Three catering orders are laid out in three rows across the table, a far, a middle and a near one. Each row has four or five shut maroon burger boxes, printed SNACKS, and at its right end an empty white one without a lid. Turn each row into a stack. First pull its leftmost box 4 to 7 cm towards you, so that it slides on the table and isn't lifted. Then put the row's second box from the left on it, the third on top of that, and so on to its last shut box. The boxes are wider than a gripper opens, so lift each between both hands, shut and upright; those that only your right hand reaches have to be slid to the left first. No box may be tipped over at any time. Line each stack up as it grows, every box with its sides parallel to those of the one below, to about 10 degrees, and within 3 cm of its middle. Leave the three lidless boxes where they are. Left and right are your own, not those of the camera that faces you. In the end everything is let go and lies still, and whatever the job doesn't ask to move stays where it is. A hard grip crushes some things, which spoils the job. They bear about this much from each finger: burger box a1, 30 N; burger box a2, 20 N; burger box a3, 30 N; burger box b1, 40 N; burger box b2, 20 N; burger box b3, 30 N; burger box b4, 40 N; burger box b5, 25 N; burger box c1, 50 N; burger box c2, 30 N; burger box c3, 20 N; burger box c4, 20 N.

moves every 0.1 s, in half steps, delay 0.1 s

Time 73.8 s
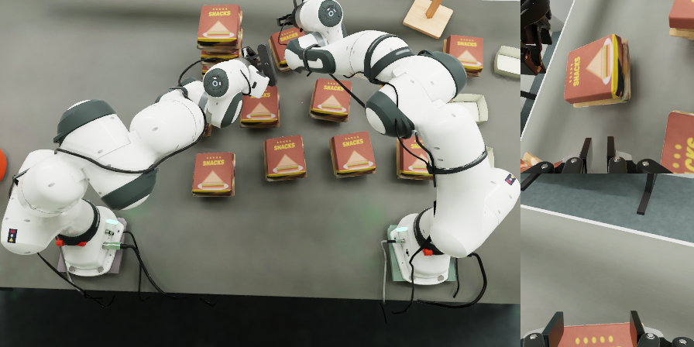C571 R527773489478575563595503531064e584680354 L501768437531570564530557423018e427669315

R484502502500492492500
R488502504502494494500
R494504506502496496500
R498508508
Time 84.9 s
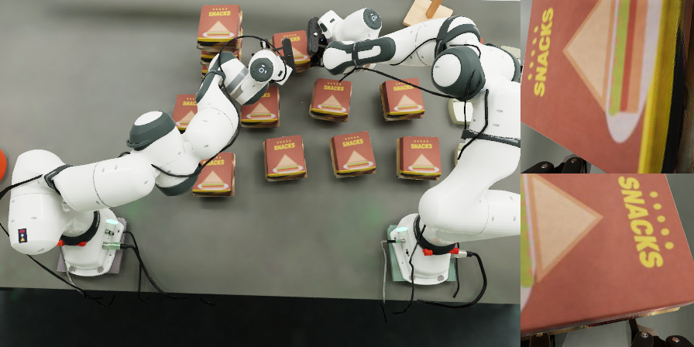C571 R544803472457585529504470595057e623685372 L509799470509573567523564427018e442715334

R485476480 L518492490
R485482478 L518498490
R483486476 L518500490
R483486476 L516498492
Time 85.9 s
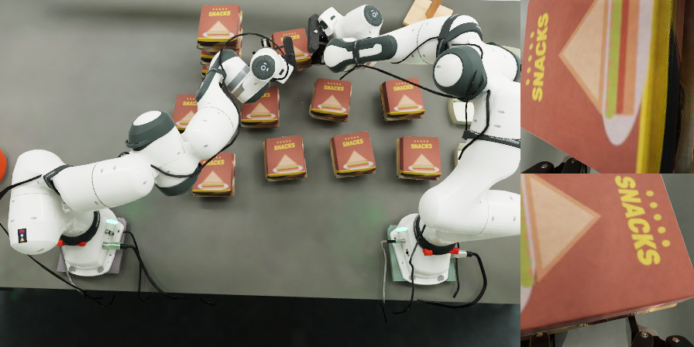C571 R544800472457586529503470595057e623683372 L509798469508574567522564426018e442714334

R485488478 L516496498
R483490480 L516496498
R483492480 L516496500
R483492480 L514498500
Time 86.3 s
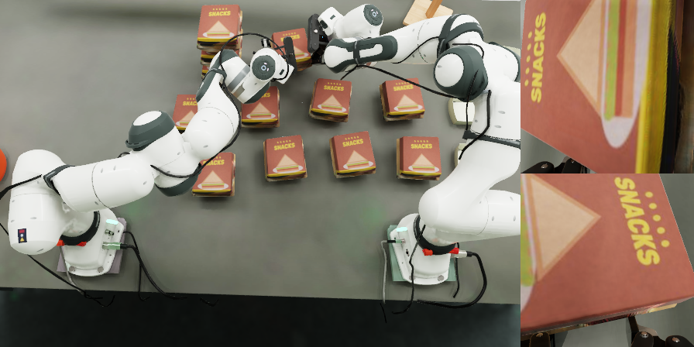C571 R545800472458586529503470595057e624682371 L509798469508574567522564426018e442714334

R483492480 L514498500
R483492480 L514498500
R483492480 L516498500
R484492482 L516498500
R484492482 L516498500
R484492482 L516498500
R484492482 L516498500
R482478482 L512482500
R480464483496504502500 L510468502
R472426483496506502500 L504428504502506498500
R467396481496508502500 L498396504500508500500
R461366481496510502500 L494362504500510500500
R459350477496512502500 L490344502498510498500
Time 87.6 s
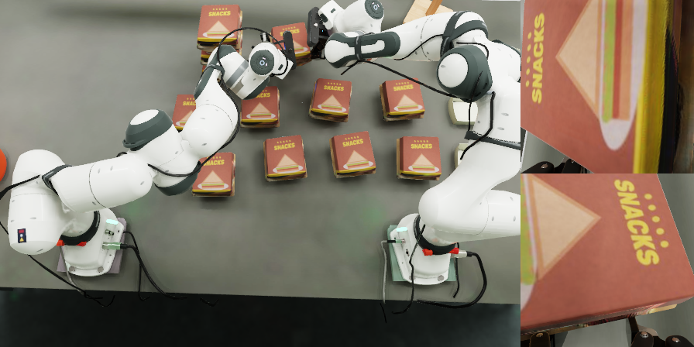C571 R543791473458586530504469595057e623678369 L508789471508573568520566427018e441709333

R457344473496512502500 L490338498498510498500
R457346471496512502500 L490340494496510498500
R457352473494512502500 L490344492496510500500
R455354475494514504500 L490348494496510500500
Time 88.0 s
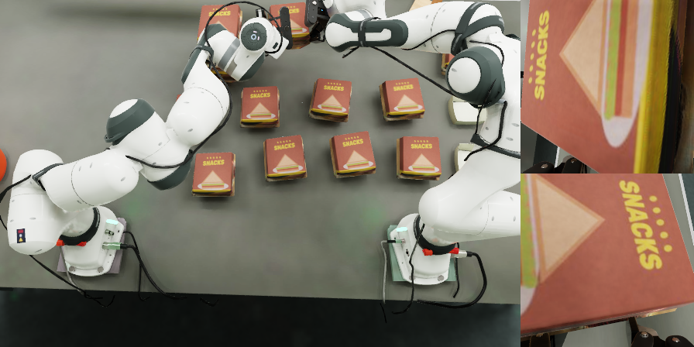C571 R540768474460586532508469595057e622668361 L505765474510573568516566426018e438694332

R455354481496514504500 L490350496498512500500
R454352487496512504500 L488352500498512500500
R442362490496512504500 L478366501500512500500
R430374490496512506500 L466376499500510502500
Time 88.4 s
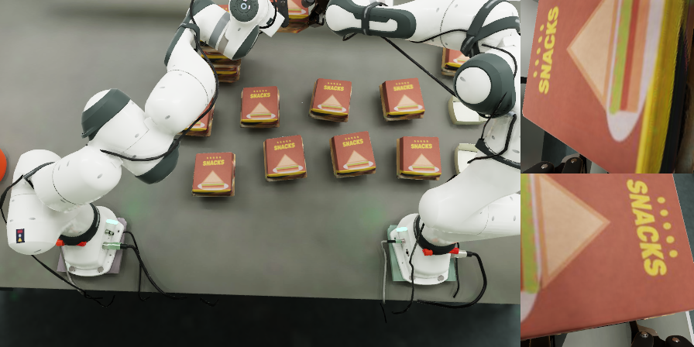C571 R537746472462586533513469594057e620660353 L501742475513574566513565425018e432681330

R410410488496510506500 L446416493500510502500
R394446485498508506500 L432448488500508502500
R392472487498506504500 L432476484500508500500
R388490489 L429492480500508498500
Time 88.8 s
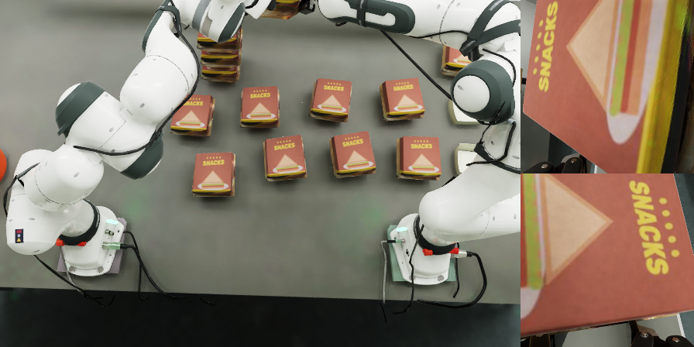C571 R527732470463586534518471594057e616657349 L491728475513574566509565425018e426671329

R386498495500504502500 L427496480502508498500
R380502501500504504500 L423496478502508498500
R402504509500504504500 L443494482502508498500
R400506513500504504500 L443492480502508498500
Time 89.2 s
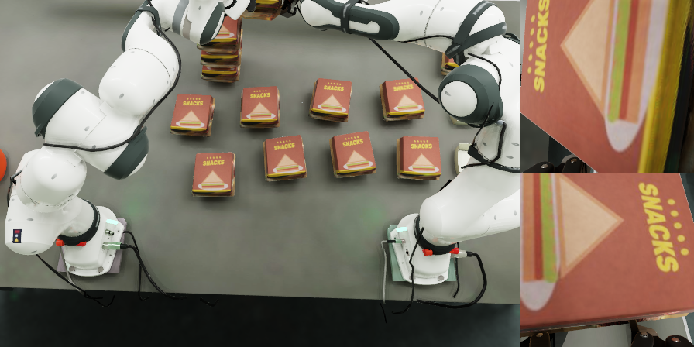C571 R514731465464587534519471594057e610659350 L478728474514575565507565424018e420664326

R398504513502506504500 L439488482504508498500
R388502513502506504500 L429488482504508498500
R406502515502504504500 L446488483502508498500
R404510513502504504500 L443496482502508496500
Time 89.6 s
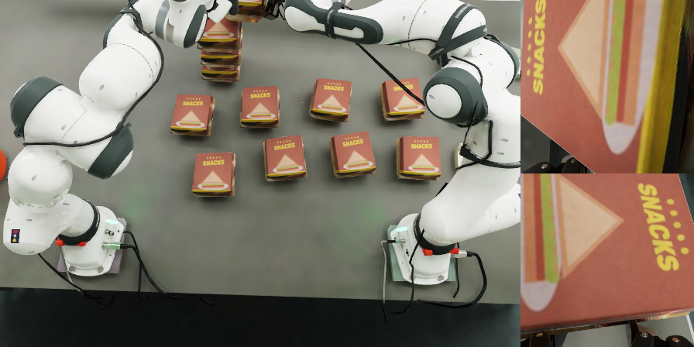C571 R502732463464587534521472594057e604663352 L466729473514575565505565424018e414658324

R402518515502504504500 L443502482502508496500
R404522515504506504500 L446504483504508496500
R412534514504504504500 L454520483502508496500
R424544516504504504500 L464530485502508496500
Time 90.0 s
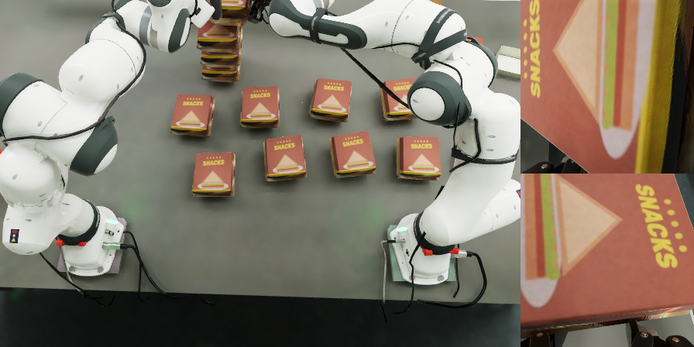C571 R491734462464587534522472594057e598668354 L456732471514575565504565424018e408654324

R447540521 L486526488502506496500
R463530525504504504500 L502516496504506494500
R477516529506504504500 L510502500504506494500
R483508528506504504500 L510492504502504494500
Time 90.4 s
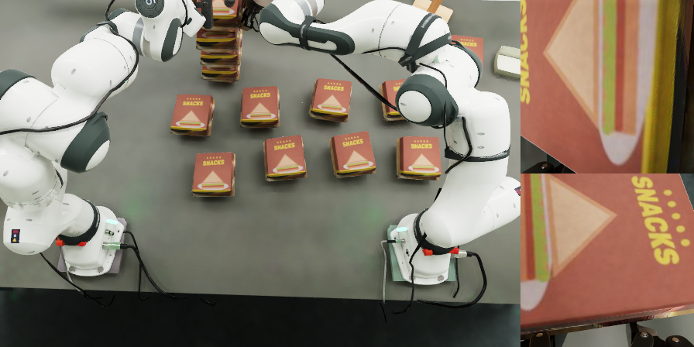C571 R486739460465588533521473594057e594672355 L451739469515575565503565424018e406653325

R507504526506504504500 L490484502502504494500
R531504525506504504500 L468476503502504494500
R561502524506504504492 L456458503502504496500
R591504518504504502492 L448442503
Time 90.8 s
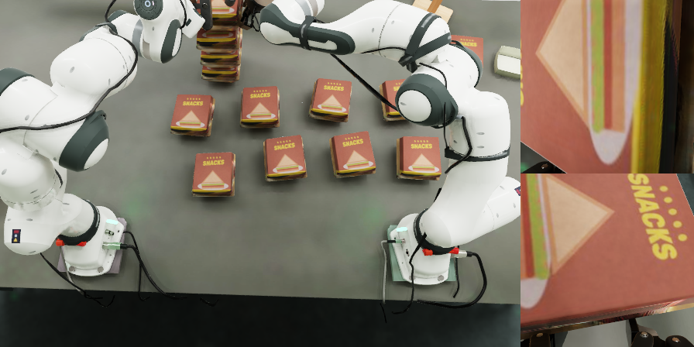C571 R486739462464587534522473594057e595672355 L450739469515574565503565424018e404652325

R610500509502502500492 L448430501
R620498501 L466416497498504496500
R622500493502500498500 L482410492498506496500
R622506491 L492402494498504496500
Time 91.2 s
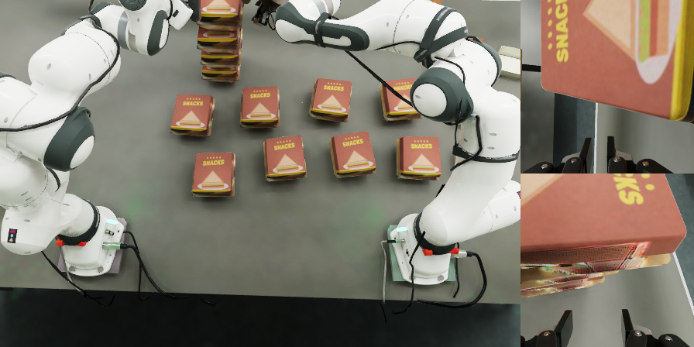C571 R498740465463586535524472593049e602667355 L443729470515573566503567425018e399649323

R592508489 L498424496
R592512491 L516432498
R594514493502502498500 L530438497502500494500
R604518497 L540434497506500494500
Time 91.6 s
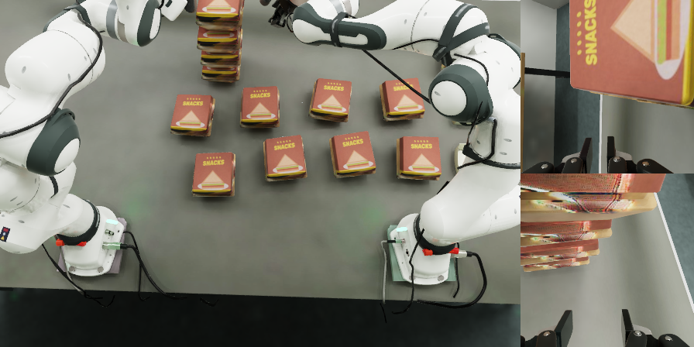C571 R511741464464586535524472593049e608661351 L443720468517574565502566425018e395646319

R590514500 L532442501506500496500
R594512499 L546452499508498496500
R598512499504502500500 L558462496510496496500
R606512499 L574466494512496494500
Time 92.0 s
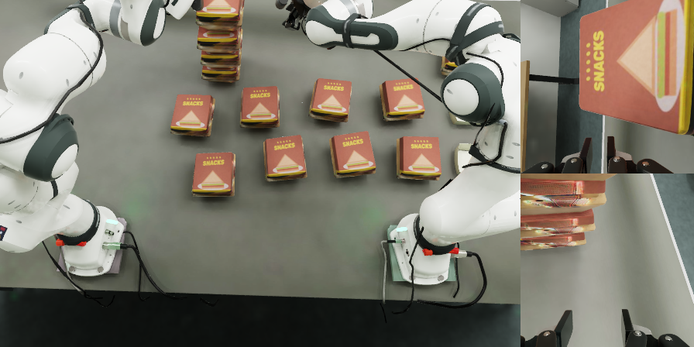C571 R522744464465587536524472593049e613658349 L450716466520573566504566425018e395646317

R590508500 L562468500514494498500
R594508499504502498500 L566470502516494498500
R598508499 L572470502518494496500
R606510499504504498500 L584470500518494494500
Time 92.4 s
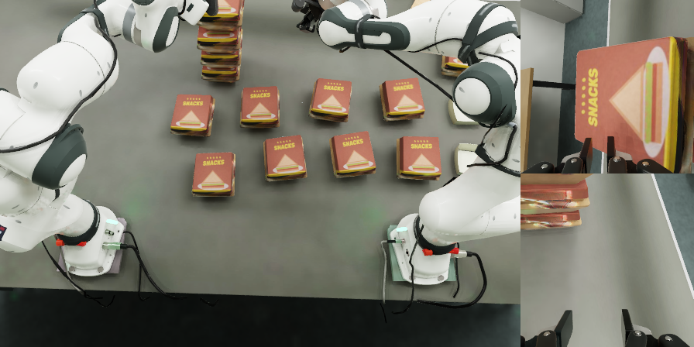C571 R534747464465587536525471593049e618655347 L461715462521570568505568427018e399648315

R590508500 L566472504516494496500
R594508499 L568472504516492496500
R596508499 L572472506518492494500
R608510501 L586472502518492492500
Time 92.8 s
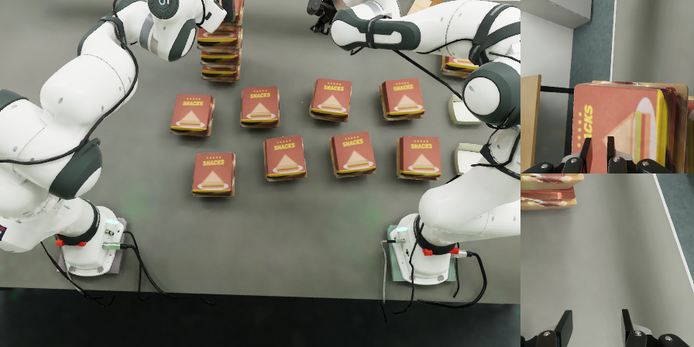C571 R545750464466587536525471592049e621653345 L472715459522567571507571430018e406651312

R592506501 L568474506516494494500
R596506501506504498500 L568484508516494494500
R596506501506504498500 L568490510514494494500
R604508499506504498500 L574494510514494494500
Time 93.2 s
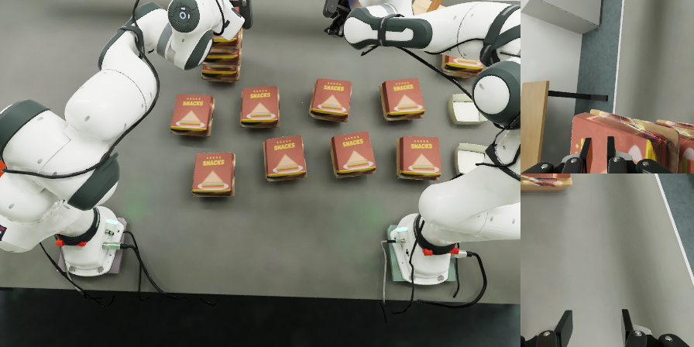C571 R557753464467587537526471592049e625652343 L483715456524563574510574434018e413655309

R590504500504504498500 L558492514512494494500
R594504501504504498500 L551510523510494494500
R598504501504504498500 L547528531506494494500
R606506503506504498500 L547546535502494494500
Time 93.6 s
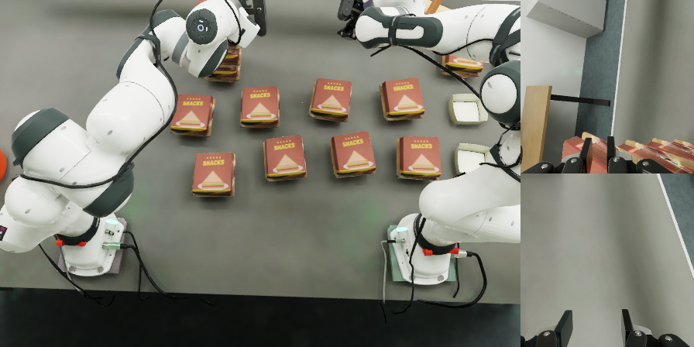C571 R568755464467587537526471592049e629651342 L492718454524561575512575435018e419660307

R590504502506504498500 L537534535502494494500
R594504501506506498500 L535542537500494494500
R596504499506504498500 L535552537498494492500
R608506501506504498500 L539566537496496492500
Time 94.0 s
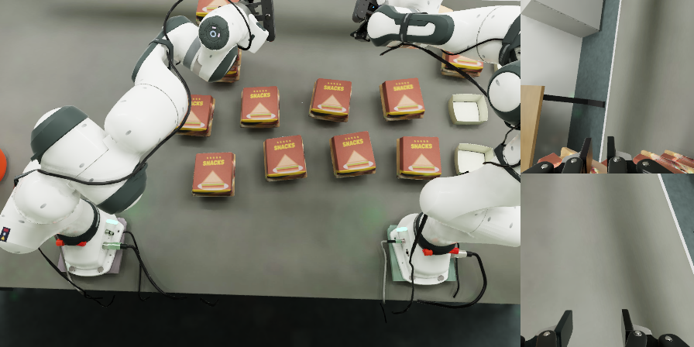C571 R580758465468587538527470592049e632650341 L497726455524563574514573434018e423664310

R592502501504504498500 L531552535498496494500
R596502501504506496500 L533556539498496494500
R596502499504504496500 L535560539498494492500
R604506499504504498500 L541572539496494492500
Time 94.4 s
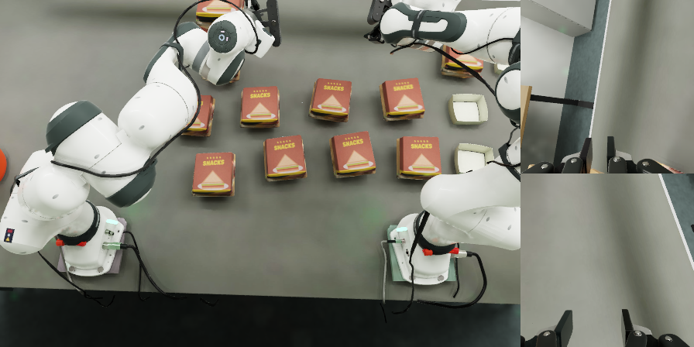C571 R592760465469587538527470591049e636650340 L502736456525565571515570430018e426668315

R590502498504504498500 L533558537498496492500
R594504499504504498500 L533562539498496492500
R596504499504504498500 L533566539496496492500
R604508499504504498500 L537576539494494492500
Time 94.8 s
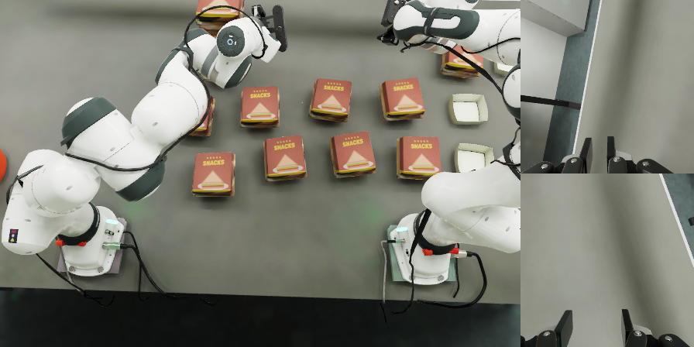C571 R603762465469587539528469591049e639650339 L506747457526568569517567428018e430673320

R588506500 L531562539496494492500
R592508499 L533568539494494492500
R592510501 L535574539494496492500
R602512501502502500500 L537586539492496492500
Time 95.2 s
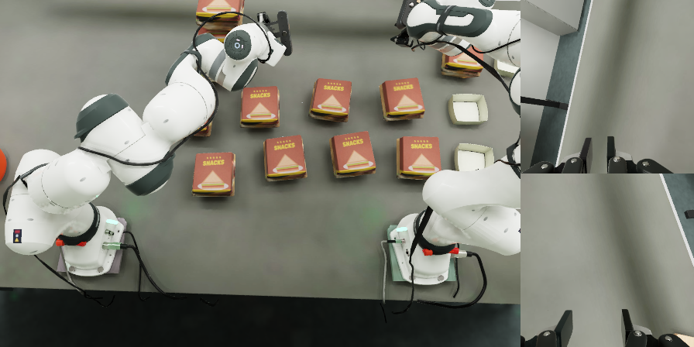C571 R615764465471587540529468590049e642650338 L511757459527570567519564425018e432679325

R584510504 L529570537494496494500
R586514506 L529574539492494494500
R588518508504502502500 L531578537492494494500
R598522509 L537586535490494492500
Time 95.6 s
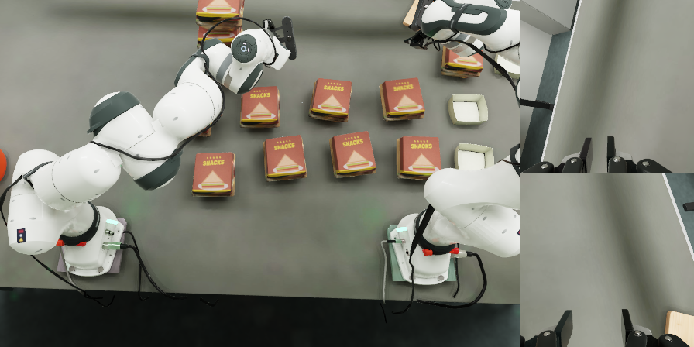C571 R627765464472587540529468590049e645650337 L515767461528572564521561423018e435686330

R582520512502504502500 L529572533492496492500
R586520514 L525566533492496494500
R590518516 L521560533492496494500
R603518519 L521558531492494494500
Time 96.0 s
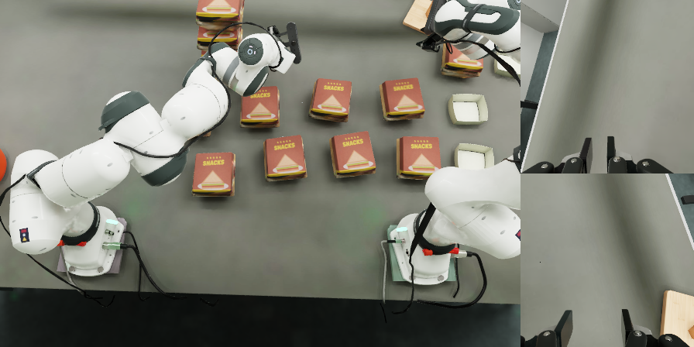C571 R638767463473588540529468590049e649651337 L520777462528574561522557421018e437693334

R591516520 L517546530494496494500
R595518521504502502500 L511536528496496494500
R597520521 L505528524496496494500
R607522519 L501522522496496496500
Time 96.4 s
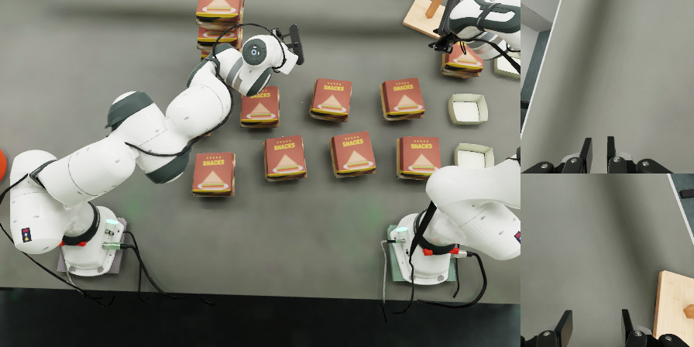C571 R650769463474587541530467590049e653653337 L522781463529575560523556420018e437697337

R591520518 L499518520496496496500
R597520519 L497516520496496496500
R601522519504502500500 L497516520498496496500
R611524519 L494518518498496496500
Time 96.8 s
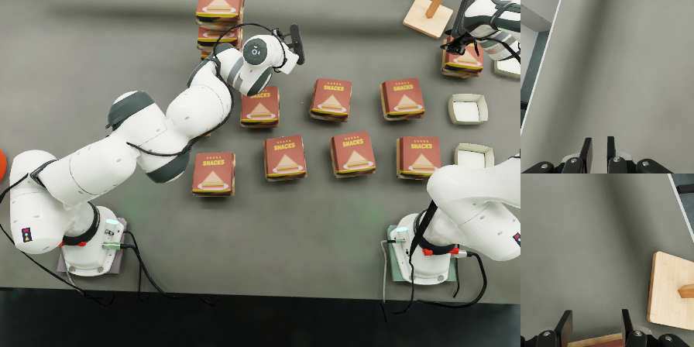C571 R661771463474587541531467589049e658655337 L523782464529575560523555420018e437698338

R595522517 L494518518498496496500
R598524515 L496516518
R602526515 L498512514
R614528515 L500504508
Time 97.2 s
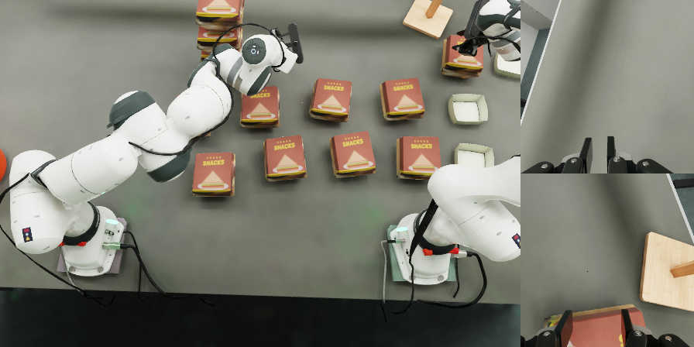C571 R672773464474587542532466589049e662657338 L522784465529575560525554420018e437700339

R598526513
R602528513502500498500 L502496496
R604530513 L502496494
R614530513 L498498496
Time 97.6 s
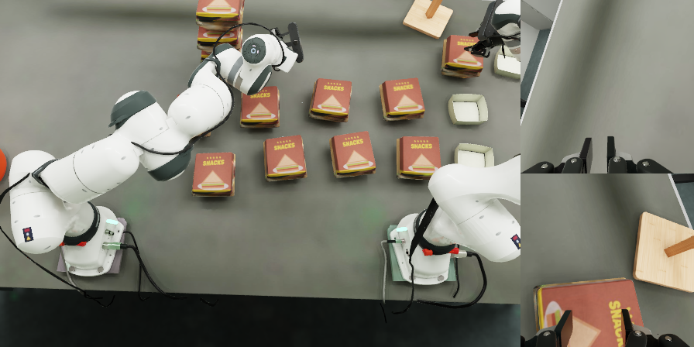C571 R684775464474587543532466588049e667661339 L523784467530575560526554420018e437701340

R598526511 L498498496
R594526511502502498500 L496500496
R588526512 L496500496
R582526510 L496498496
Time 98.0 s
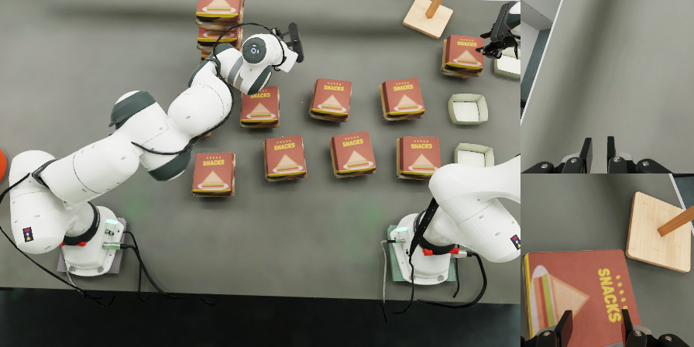C571 R695777464475587543533466588049e672664340 L523784466530575560526554420018e437701340

R576524508 L496498496
R570524506 L496500496
R564522506 L496500496
R558522504 L496498496
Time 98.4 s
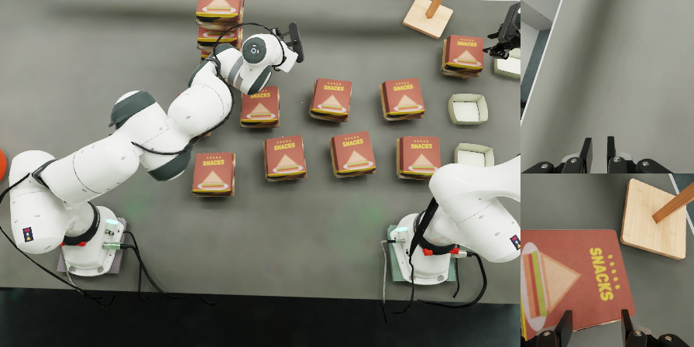C571 R701778465475586544533465588049e674667340 L523784466530575560525554420018e437701340

R554520505 L496500496
R552520503 L496498496
R552520503 L496498498
R552522503 L496496498
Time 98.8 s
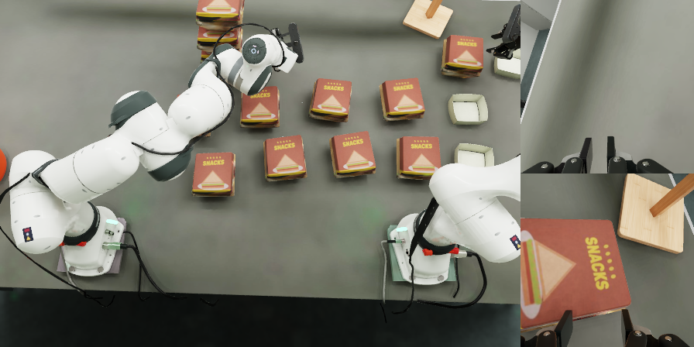C571 R705779465475586544533465588049e676669341 L523784466530575559525554420018e437701340

R546520501 L498496500
R540520501
R536518501
R534518501
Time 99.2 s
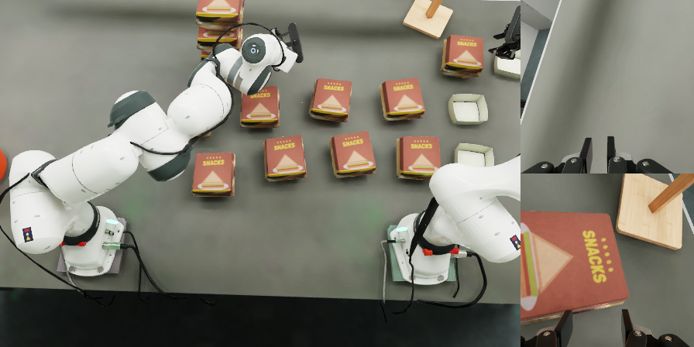C571 R707779466475586544533465588049e677670341 L522784466530575559525554420018e437700340

R534516499
R528516501
R518512502
R508506504
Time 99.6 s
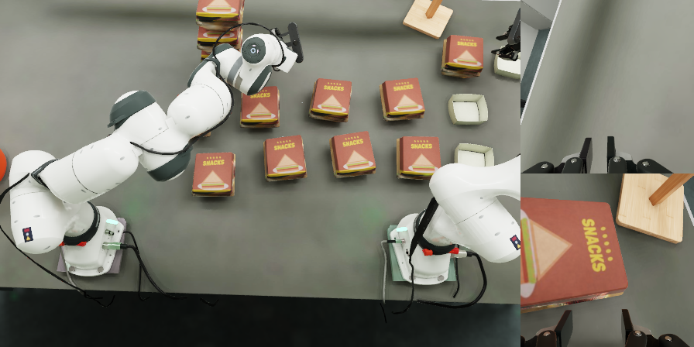C571 R710781465476587544533465588049e678671342 L522784466530575559525554420018e437700339

hold
R498496500
R496494500
R496496498
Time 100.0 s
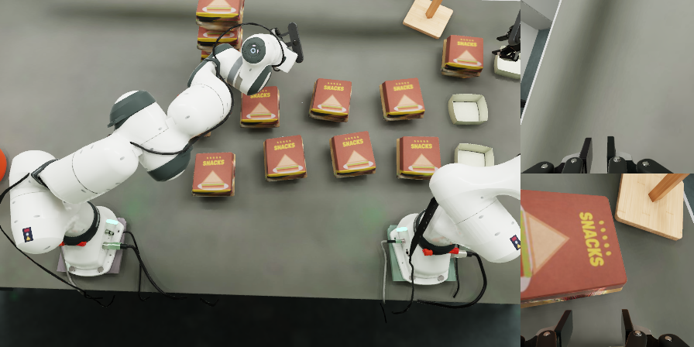C571 R712782466476587544533465588049e679673342 L522784466530575559525554420018e437700339

R494496498
R494496498
R496496498
R498496496
R500498496
R500498496
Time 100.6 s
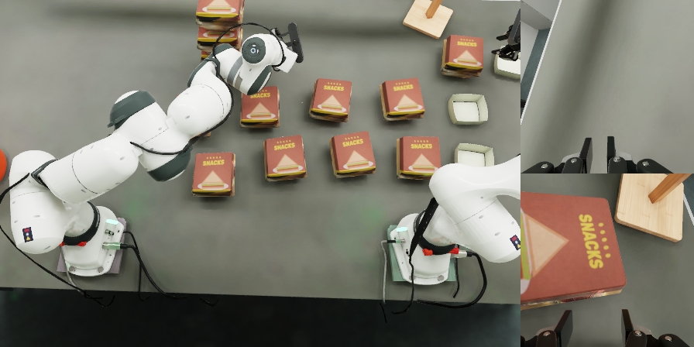C571 R711782466476587544532465588049e679673342 L522784466530575559525554420018e437701339

R498518496 L502518500
R498538496 L504536500502498502500
R496568496502502500495 L506562502504498502500
R496596498502502500495 L508580502506496500500
R498608502 L512582508508496498500
R494614506 L516584512510496496500
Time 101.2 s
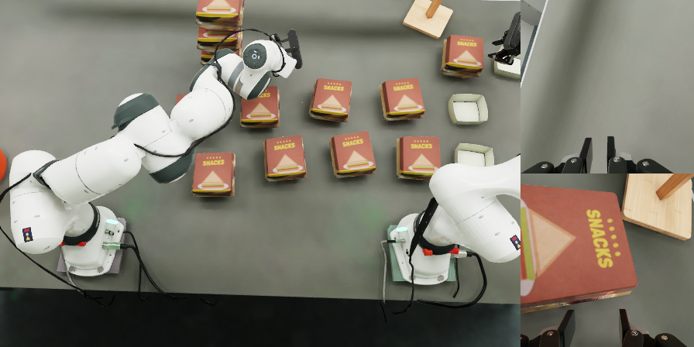C571 R710788465475587543532465588044e680675343 L521792464527576559524554419018e438704339

R490614510 L516584514510496494500
R480590515 L516566516508496494500
R471568519 L516548516506498494500
R457540523504494498500 L516524518504498494500
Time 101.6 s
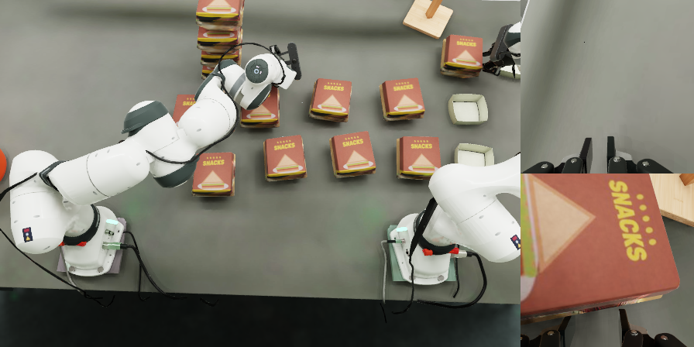C571 R707802465475586543533466588044e683682346 L521804464526575561524556421018e439713340

R447520525504488498500 L514506518504498492500
R435510526504482500500 L512498518504496492500
R427508526502480502500 L510498516504496492500
R419512522502476502500 L508500514502496492500
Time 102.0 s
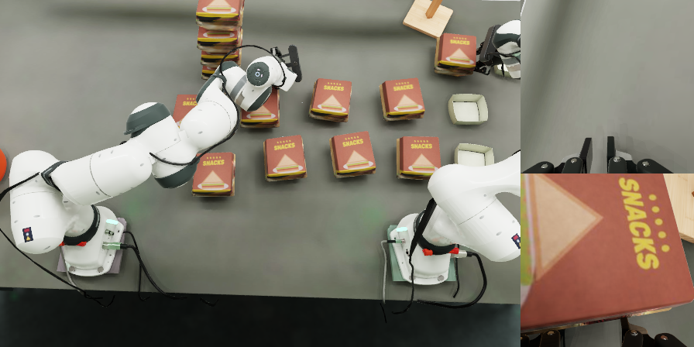C571 R699805468472586543527464589044e682684349 L522806464526574562523557421018e439716340

R419514520502476504500 L508504512502496492500
R412516516502478504500 L506504512502498494500
R408516513502482504500 L506504510
R426516508500488504500 L504504506
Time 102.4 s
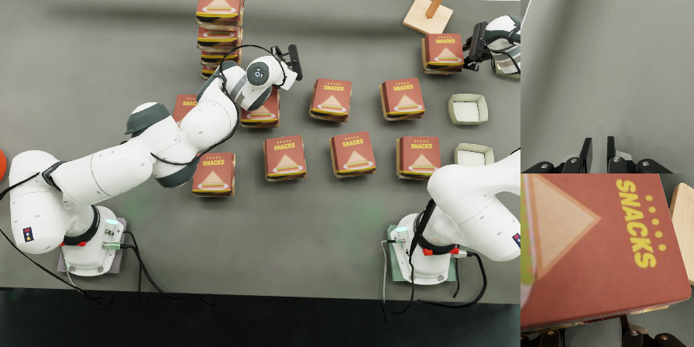C571 R686804471467586539517464592044e680684351 L523806465527573562526557422018e439717341

R422516502500492504500
R418514496
R408512495
R428510492 L500496498
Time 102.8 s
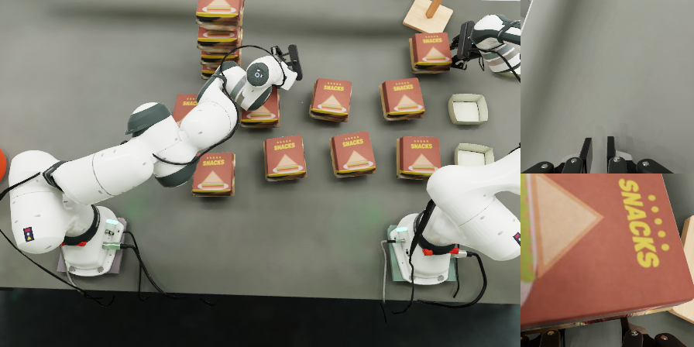C571 R674805472463585537512465593044e678684353 L523806466528573563526557422018e439719342

R424506490500504502500
R422502486498506504500 L496498498
R412498484498508504500 L496498498
R430496486498508504500 L496498498
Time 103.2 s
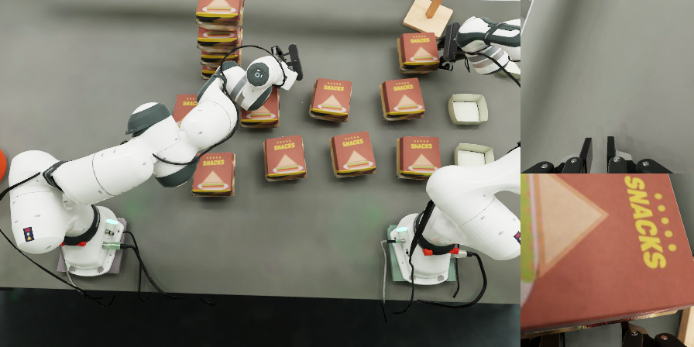C571 R663807473461584537511464593044e676683354 L524806466528573563526557422018e439719342

R426494484498508502500 L496498498
R421494482498508502500 L496498498
R411492480498508504500 L498498498
R429492482498508502500 L498498498
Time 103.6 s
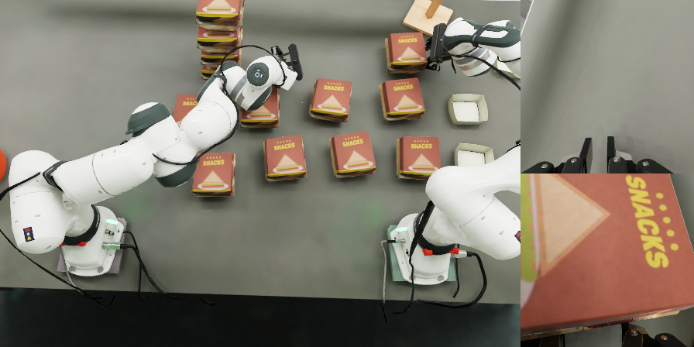C571 R651807473460584538511464593044e674683356 L524806466528573563526557422018e439719342

R429492482498508502500 L498498496
R435492482496508502500 L498500496
R437492482496508504500 L498500496
R443490482496508504500 L496502496
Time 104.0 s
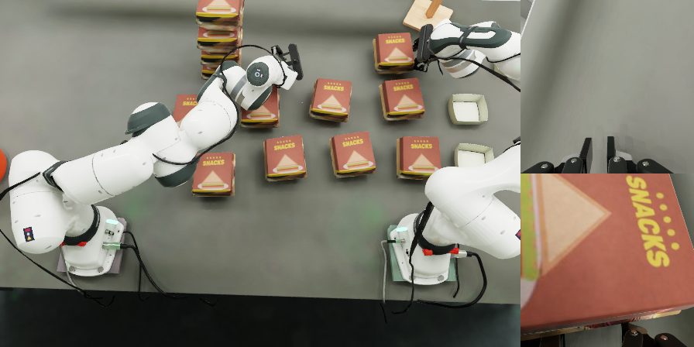C571 R640807472459583537511464593044e671682357 L524806466528572563526557422018e439719342

R452490483498510502500 L496502496
R470490485498510502500 L498502496
R476492485498510502500
R480492485498508502500
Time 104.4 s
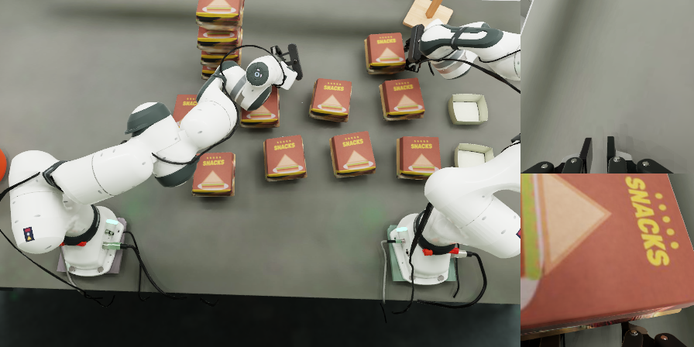C571 R632807471458583537511464593044e669681358 L523806466528573563527557422018e439718342

R480492485498508502500
R478492487498508502500
R478492487498510502500
R478492487496510500500
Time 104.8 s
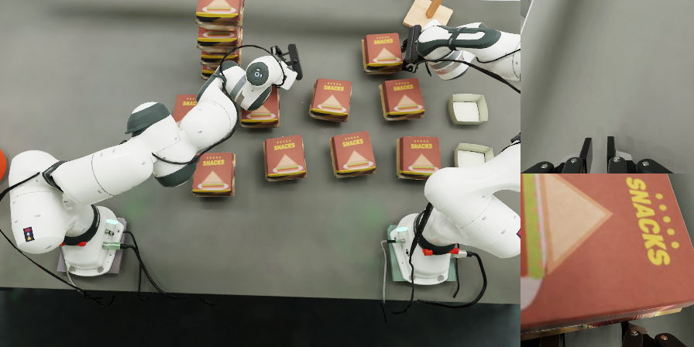C571 R630807471458582537511464593044e668681359 L523806466528573562527557422018e439718342

R480492487496510500500
R488492488498508500500
R496492488498508500500
R502492486498508500500
